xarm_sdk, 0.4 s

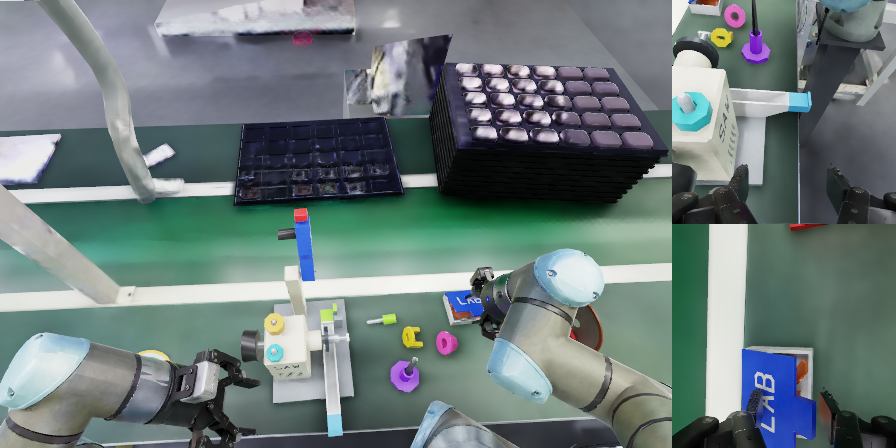R 338 -280 53, 22 2 -98, -97 -6 -22, 49. L 165 162 126, -6 -58 -81, -100 -3 9, 66. Camera 86 26 770, 56 -3 -83, -5 -100 0
right.set_servo_cartesian([338.0, -280.1, 53.4, -167.2, 0.3, -86.7])
right.set_gripper_position(473)
left.set_servo_cartesian([165.4, 162.0, 126.4, 173.5, -35.2, -84.3])
left.set_gripper_position(642)

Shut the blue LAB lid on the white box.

right.set_servo_cartesian([323.7, -280.5, 35.3, -166.5, 0.3, -86.7])
right.set_gripper_position(468)
left.set_servo_cartesian([165.4, 162.1, 126.3, 173.4, -35.2, -84.2])
left.set_gripper_position(641)
